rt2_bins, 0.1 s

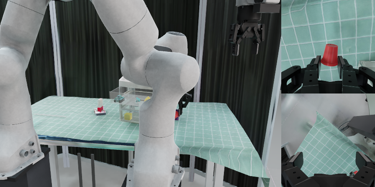R 203 -528 373, -1 -1 -100, -61 79 0, 85. L 300 -293 111, 15 -2 -99, 17 99 0, 27. Camera -732 -339 468, 95 18 -26, 19 -98 0

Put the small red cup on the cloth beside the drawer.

0 128 128 128 128 128 128 0 129 129 117 128 128 128 204
